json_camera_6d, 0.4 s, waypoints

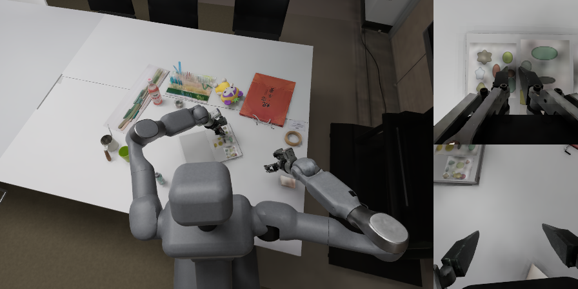R 295 98 1256, -24 -1 97, 88 -44 21, 87. L 45 -70 1447, 47 27 84, 32 83 -45, 16. Camera 1278, -2 -47 -88
{"right": {"position": [0.295, 0.098, 1.256], "rotation": [-0.420, -0.900, -0.116, 0.876, -0.435, 0.207], "gripper": 0.087}, "left": {"position": [0.045, -0.070, 1.447], "rotation": [0.823, -0.482, -0.300, 0.323, 0.833, -0.450], "gripper": 0.016}}

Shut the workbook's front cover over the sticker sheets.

{"right": {"position": [0.254, 0.089, 1.260], "rotation": [-0.420, -0.900, -0.115, 0.876, -0.435, 0.206], "gripper": 0.088}, "left": {"position": [0.043, -0.084, 1.419], "rotation": [0.827, -0.478, -0.297, 0.320, 0.834, -0.449], "gripper": 0.018}}
